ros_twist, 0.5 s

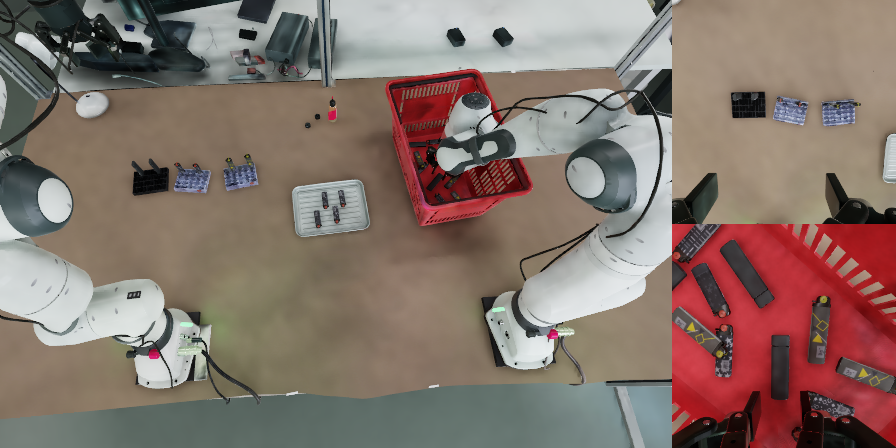R 474 -357 84, 0 0 -100, -64 -77 0, 37. L 556 552 531, -1 -1 -100, 10 -99 1, 88. Camera -175 15 1166, 41 -1 -91, -5 -100 -1

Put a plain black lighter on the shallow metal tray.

right_twist: {linear: {x: 0.000, y: -0.003, z: -0.064}, angular: {x: 0.00, y: 0.00, z: -0.02}}
right_gripper: {position: 0.038}
left_twist: {linear: {x: 0.000, y: 0.000, z: 0.000}, angular: {x: 0.00, y: 0.00, z: 0.00}}
left_gripper: {position: 0.088}
